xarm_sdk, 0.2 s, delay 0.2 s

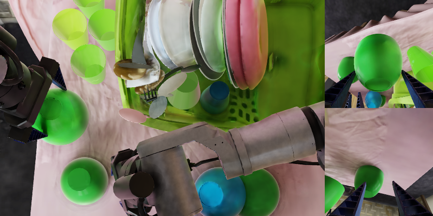R 210 94 87, 1 28 -96, -95 -29 -9, 57. L 368 231 114, -8 -20 -98, 94 -34 0, 102. Camera 179 6 974, 22 0 -98, -1 -100 0
right.set_servo_cartesian([209.9, 94.5, 87.0, -174.6, 15.7, -71.7])
right.set_gripper_position(466)
left.set_servo_cartesian([367.5, 230.5, 113.8, -179.8, 12.1, 70.1])
left.set_gripper_position(843)

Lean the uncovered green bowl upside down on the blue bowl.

right.set_servo_cartesian([220.4, 136.7, 106.0, -177.5, 14.0, -80.8])
right.set_gripper_position(847)
left.set_servo_cartesian([367.7, 230.6, 114.0, -179.8, 12.1, 70.0])
left.set_gripper_position(509)
